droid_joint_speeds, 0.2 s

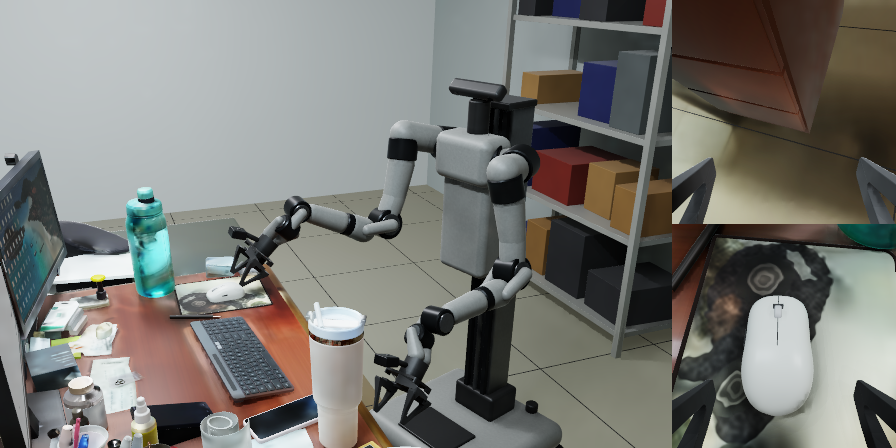R joints -9 -9 14 -104 -10 68 -1, 651 -277 54, 69 -18 -70, -25 -97 1, 88. L joints 5 13 1 -96 0 41 0, 593 281 -103, 73 13 -67, 0 -98 -20, 89. Torso joints 520. Base. Camera 1493 1233 828, -58 -74 -34, -79 62 0

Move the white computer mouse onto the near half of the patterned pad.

[-0.05, 0.00, 0.01, 0.14, 0.00, -0.07, 0.00, 0.00, 0.00, 0.00, 0.00, 0.00, 0.00, 0.00, 0.00, 0.01, 0.000, 0.000, 0.000, 0.00]
